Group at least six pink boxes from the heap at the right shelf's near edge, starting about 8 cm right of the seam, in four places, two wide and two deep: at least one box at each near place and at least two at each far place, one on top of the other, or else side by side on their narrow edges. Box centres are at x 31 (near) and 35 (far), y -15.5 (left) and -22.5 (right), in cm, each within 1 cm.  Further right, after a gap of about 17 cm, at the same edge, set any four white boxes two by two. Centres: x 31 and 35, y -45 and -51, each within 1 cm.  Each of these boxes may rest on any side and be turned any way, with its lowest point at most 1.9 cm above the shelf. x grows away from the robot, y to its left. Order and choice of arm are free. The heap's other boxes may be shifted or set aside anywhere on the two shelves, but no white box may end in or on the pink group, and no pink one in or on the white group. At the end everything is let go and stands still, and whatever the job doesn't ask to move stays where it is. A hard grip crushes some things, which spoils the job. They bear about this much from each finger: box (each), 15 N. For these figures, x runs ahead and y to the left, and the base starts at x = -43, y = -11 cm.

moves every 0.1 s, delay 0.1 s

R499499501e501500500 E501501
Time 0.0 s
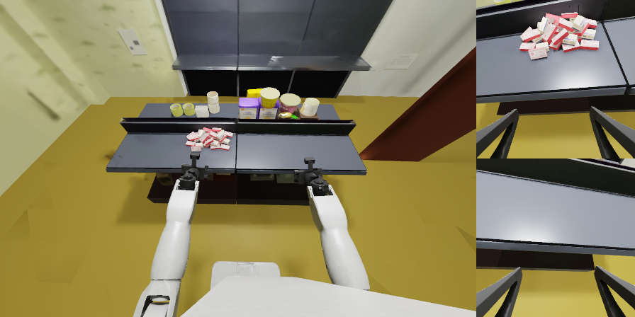C555 R594682354511561578599483499090e583651203 L446681360494561579599514497089e452651208 E500553

R498498503500499500500e502500502
R493495506501497500500e505499504
R491491509501496500500e509499507
R488487512502494500500e513498510
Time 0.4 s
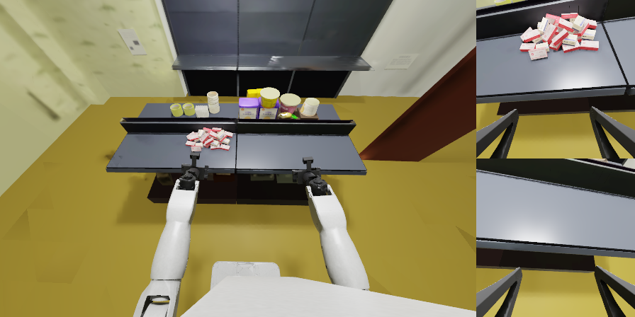C555 R591681355509561579599483502090e584651204 L446681360494561579599514497089e452651208 E500553

R486484515502493499500e516497513
R483483515502492499500e518497514
R479482516502491499500e520496516
R478481515502490499500e522495517
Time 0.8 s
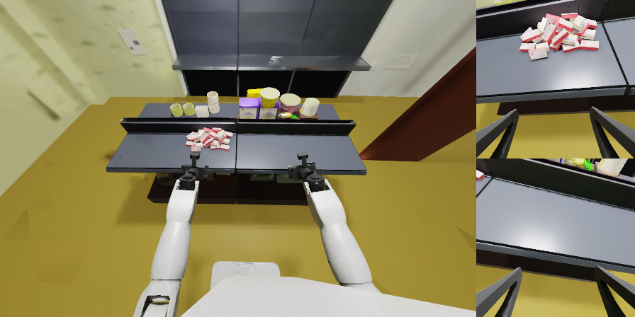C555 R583676360500559581598483512090e590650208 L446681360494561579599514497089e452651208 E500553

R477481514502488499500e524493519
R478481513502488498500e526492520
R478482512502488497500e528490521
R477483509501487497500e530488522
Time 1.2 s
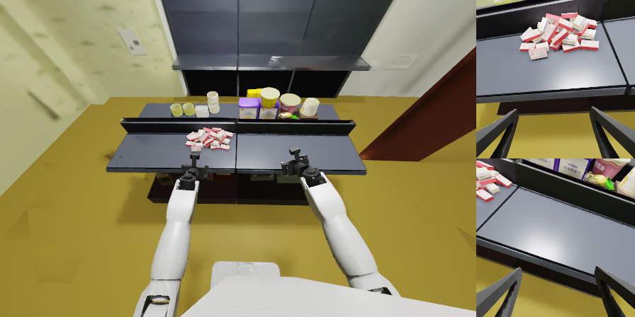C555 R571670364487557581594482529090e599647214 L446681360494561579599514497089e452651208 E500553

R478485506500486497500e531487522
R481487504500487497500e532485522
R484490502499487496500e533483521
R486493498498487495500e533481521
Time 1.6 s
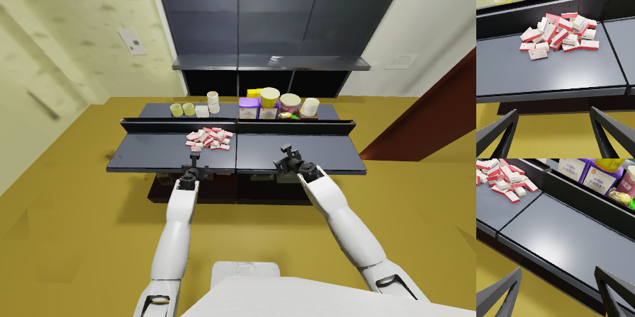C555 R559667364472559576586480547090e610642221 L446681360494561579599514497089e452651208 E500553

R491495496498487495500e533479520
R495498494497488495500e534478519
R500502491496489494500e534476518
R504503489496489494500e533475516
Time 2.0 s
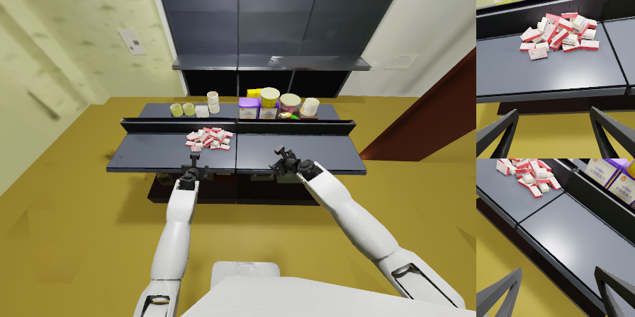C555 R552667360461564566574478564090e623635228 L446681360494561579599514497089e452651209 E500553

R509505488495489494500e533473515
R514507487494491493500e532472514
R519508486494492493500e531471512
R523508486494493494500e530471509
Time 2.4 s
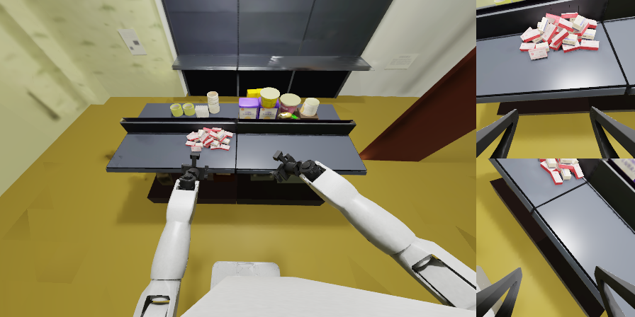C555 R552672352456573553561480577090e635625232 L446681360494561579599514497089e452651209 E500553

R527509485493493494500e529471508
R529509484493494493500e527471506
R531508485494496493500e525471505
R533507484493497494500e524471503
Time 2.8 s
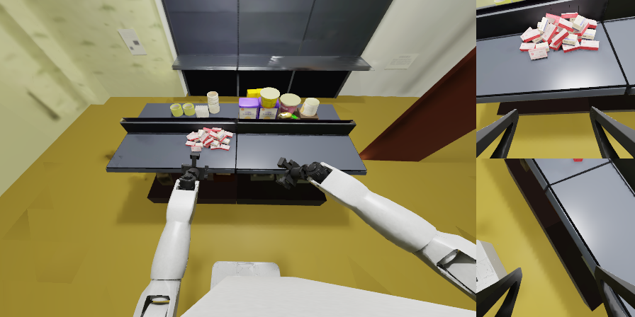C555 R560677343457581540551485585090e645615234 L446681360494561579599514497089e452651209 E500553

R534507484493497495500e523472501
R535506486494498495500e521473500
R534504486494499495500e519475499
R532503486494499496500e517477498
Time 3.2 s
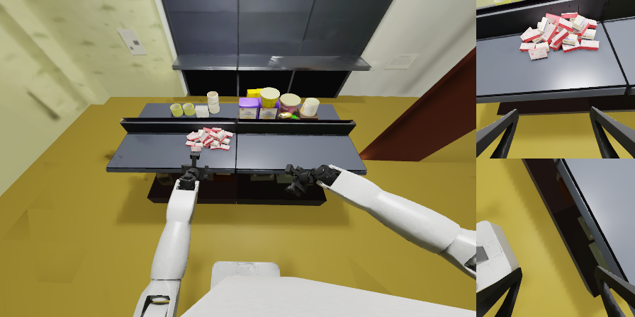C555 R571682334461587529545491589090e654605234 L446681360494561579599514497089e452651209 E500553

R530502488494500496500e515479498
R528502489495500496500e513481498
R525500491496500497500e511483497
R522499492497501498500e509486497
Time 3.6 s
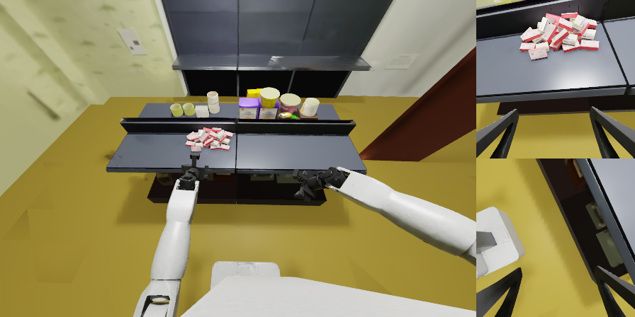C555 R580685327464591520543497590090e659597233 L446681360494561579599514497089e452651209 E500553

R518499494497501498500e507488497
R513499496e505492499
R508498500e503495500
R504498502e501497500
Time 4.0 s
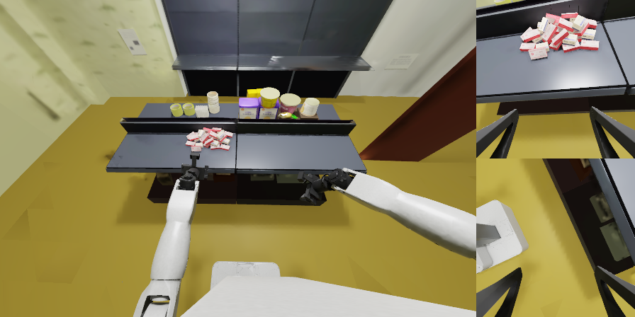C555 R586685324466593516544500590090e662594232 L446681360494561579599514497089e452651209 E500553

R503499503
R502498503
R502498503
R502498503
R502499502
R501499501
hold
B504502504
B509504507
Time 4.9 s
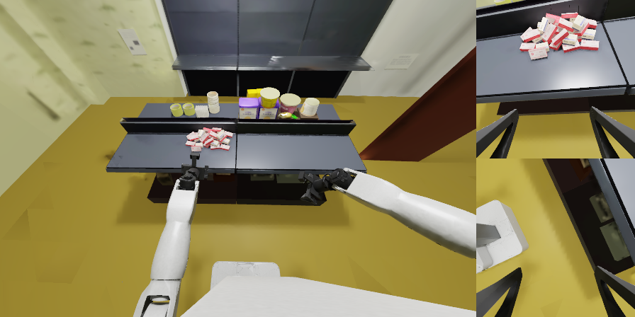C555 R586685324466592516544500590090e662593233 L446681360494561579599514497089e452651209 E500553

B513507508
B516508509
B518509509
B518509509
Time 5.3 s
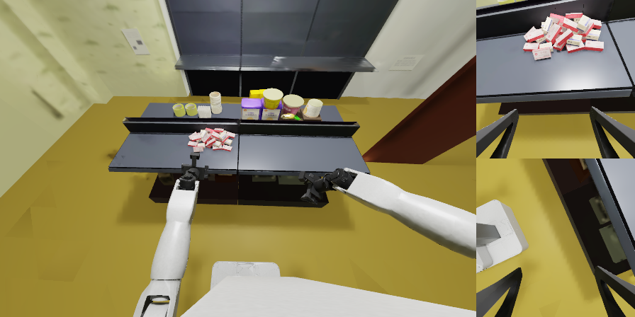C554 R585684331466593516543500590090e660592240 L444680367494561579599514497089e451650215 E500553

B518509509
B518509509
B518509509
B518509509
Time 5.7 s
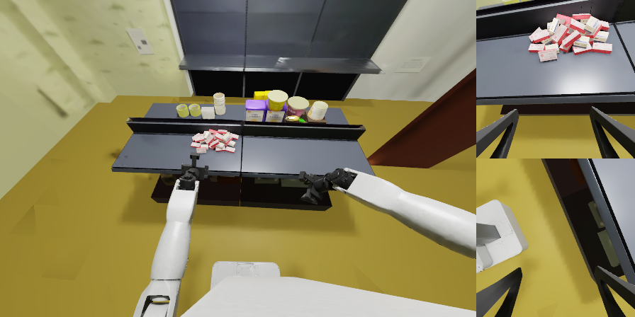C554 R586684334466593517544500590090e661592242 L445681370494561579599514496089e451650219 E500553

B518509509
B518510509
B518510509
B518510510
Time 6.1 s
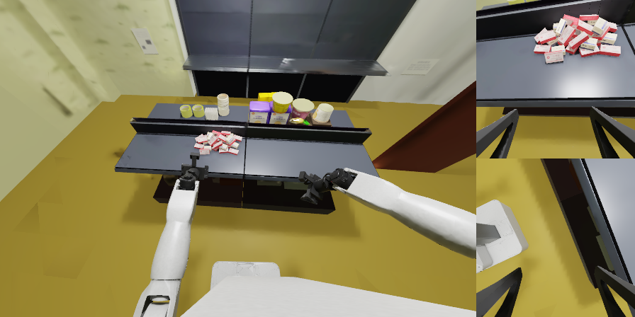C555 R585684329466593516543500590090e660592238 L444681365494561579599514497089e451650214 E500553

B518509510
B518509509
B518509509
B518509509
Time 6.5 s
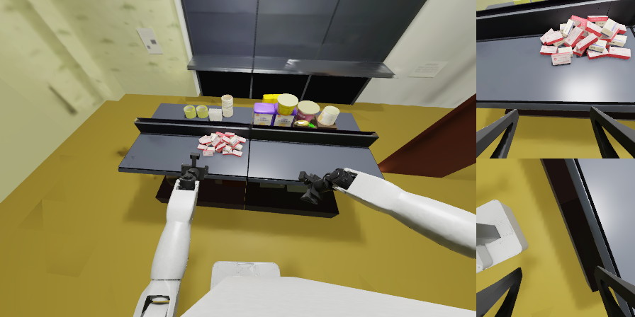C554 R582684331466593516542500591090e659592240 L441681365493561579599514498089e450650214 E500553

B518509509
B518509509
B518509509
B518509509
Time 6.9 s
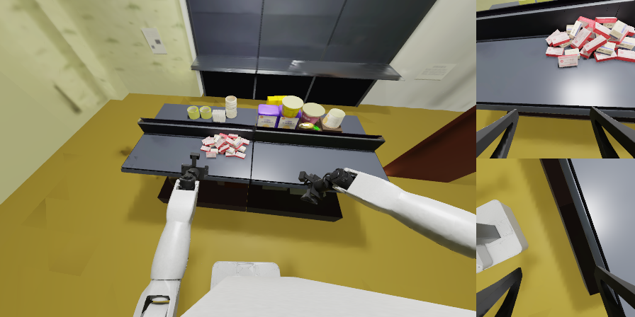C554 R583685331466593516543500590090e659593240 L441682366493561579599514498089e450651214 E500553

B518509509
B518509510
B518509509
B517509510
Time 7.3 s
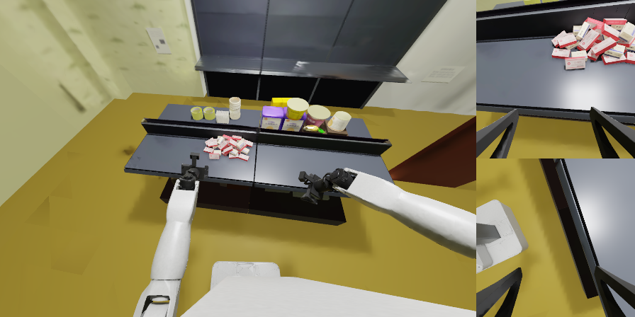C554 R582685333466593516542500591090e659593242 L441682367493561579599514498089e450651215 E500553

B517509509
B517509509
B518509509
B518509509
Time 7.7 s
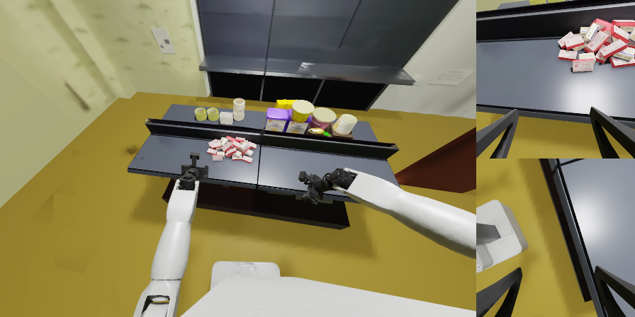C555 R583684329466593517544500590090e658592237 L442681366494561579599514496089e448650214 E500553

B518509509
B518509509
B518509509
B518509510
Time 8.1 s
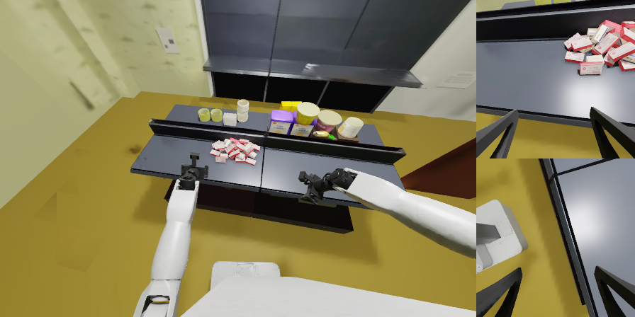C555 R586684325466593517544500590090e661592234 L445680362494561579599514497089e452650210 E500553

B518510510
B518510510
B518509509
B518509509
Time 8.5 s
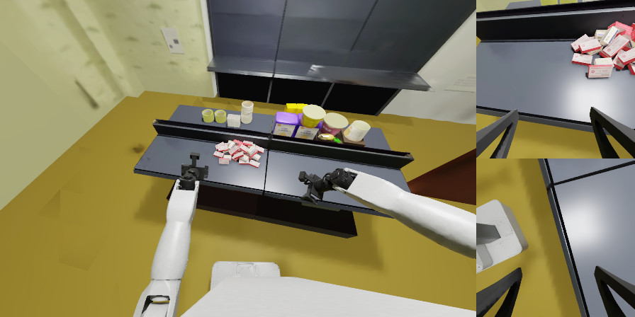C555 R583685330466593517544500590090e658593238 L442682366494561579599514497089e448652215 E500553

B518509509
B518509509
B518509509
B518509509
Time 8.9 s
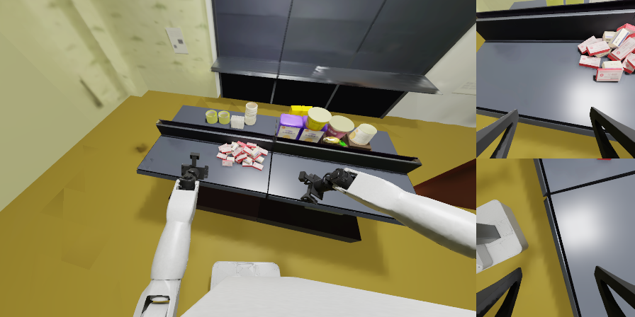C555 R584686329466593517544500590090e659594237 L444682366494561579599514496089e450652214 E500553

B518509509
B518509509
B518509509
B518509509
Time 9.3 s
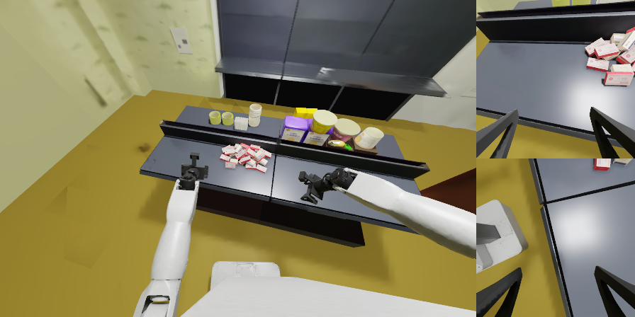C555 R584684331466593516543500590090e659592239 L443681367494561579599514497089e450651215 E500553

B518509510
B518509510
B518509509
B518509509
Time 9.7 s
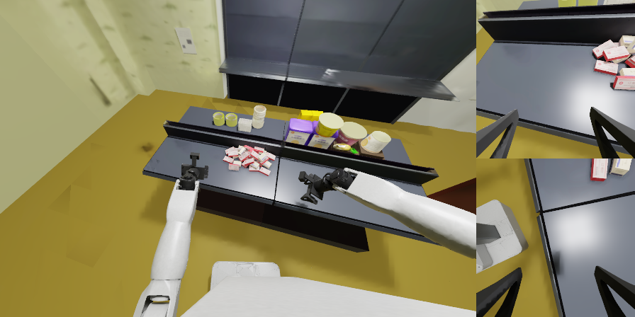C555 R580687330466593516544500590090e656595238 L440683366494561579599514497089e446653214 E500553

B518509509
B518509509
B518509509
B518509509
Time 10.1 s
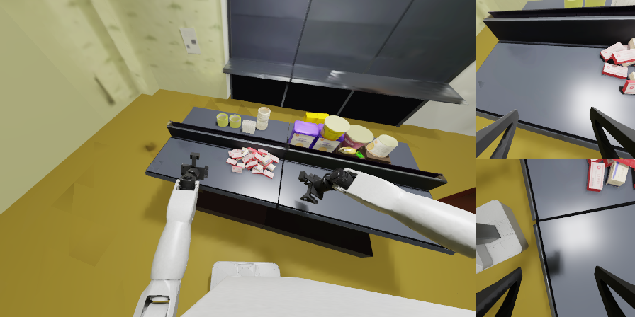C555 R582690332466593517544500590090e657598240 L442687369494561579599514496089e448656218 E500553

B518509510
B518509509
B518509509
B518509509
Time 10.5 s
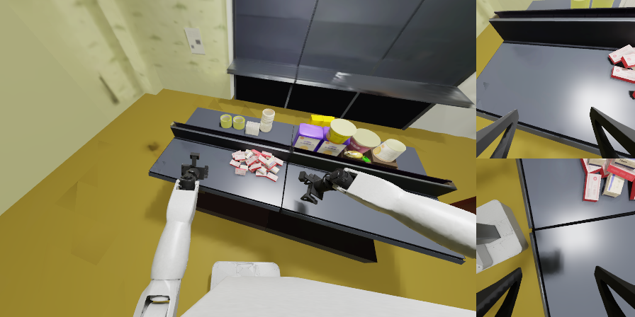C555 R580687330466593517544500590090e655595238 L439683367494561579599514496089e445653215 E500553

B518509509
B518509509
B518509509
B518509510
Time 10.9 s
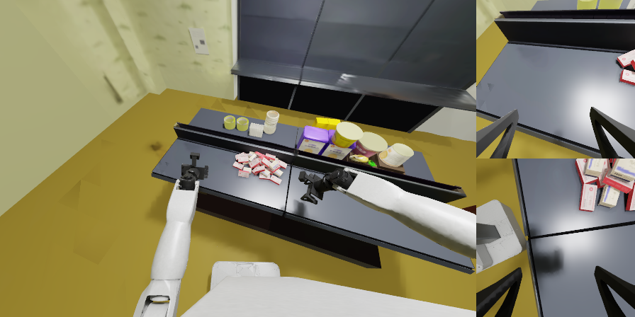C554 R584684333466593516543500590090e660592242 L443681368493561579599514498089e450650216 E500553

B518509510
B518509509
B518509509
B518509509
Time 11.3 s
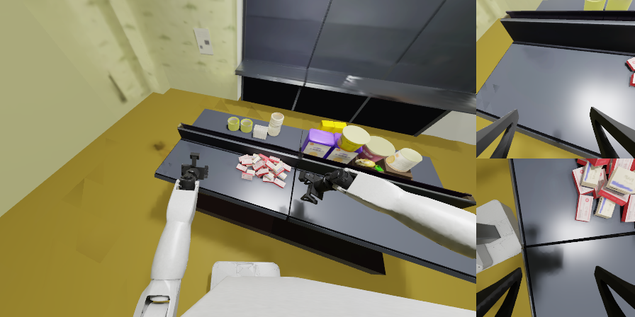C555 R581687330466593516543500590090e657595239 L441683366494561579599514497089e448653214 E500553

B518509509
B518509509
B518509509
B518509509
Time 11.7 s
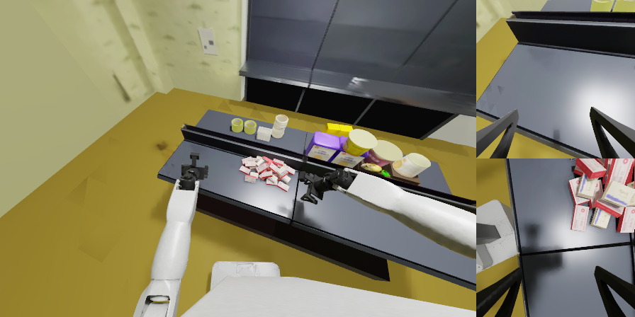C555 R587684327466593516544500590090e662592236 L446680363494561579599514497089e453650211 E500553

B518509509
B518509510
B518508509
B518508509
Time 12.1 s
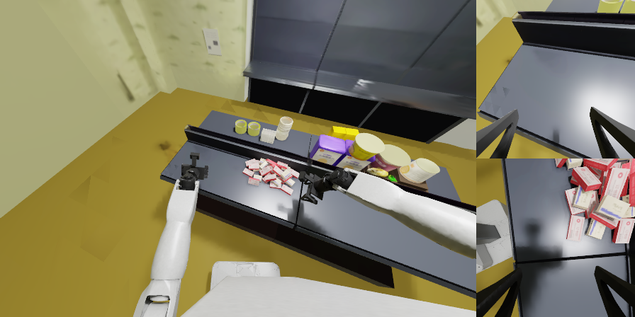C555 R583686329466593516544500590090e658594238 L442683366494561579599514497089e449653214 E500553

B518508509
B518509509
B518509509
B518509509
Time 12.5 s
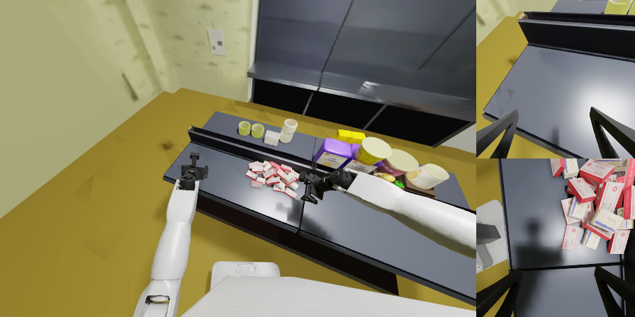C555 R582689332466593516543500590090e657597240 L441685368494561579599514497089e448655216 E500553

B518509509
B518509510
B518509510
B518509510
